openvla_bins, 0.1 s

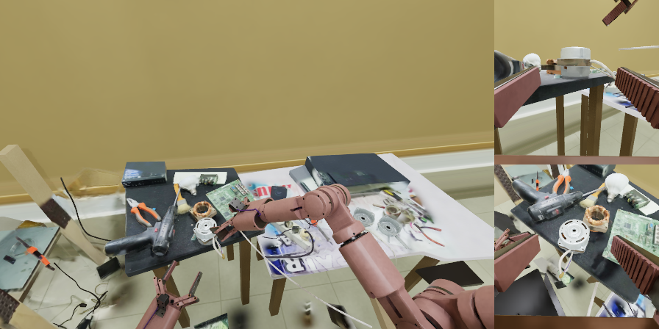R -75 163 691, -63 26 73, 54 -53 65, 81. L -176 304 704, 38 -74 55, 92 25 -31, 81. Base. Camera 700, 0 -77 -63

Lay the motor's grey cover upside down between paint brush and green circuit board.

127 129 130 128 127 127 255 128 128 127 129 127 129 255 128 128 128
